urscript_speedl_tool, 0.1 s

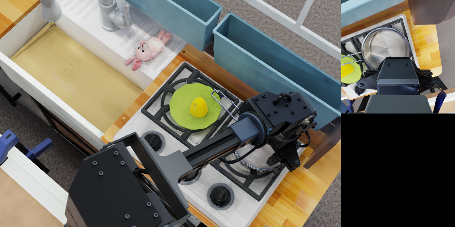R 162 669 207, -1 100 -3, 53 -2 -85, 27. Camera 753, 0 93 38, 100 0 0

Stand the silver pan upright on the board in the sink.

speedl(in_tool([0.008, 0.037, 0.012, 0.01, -0.02, 0.10]), a=5)
rq_move(135)
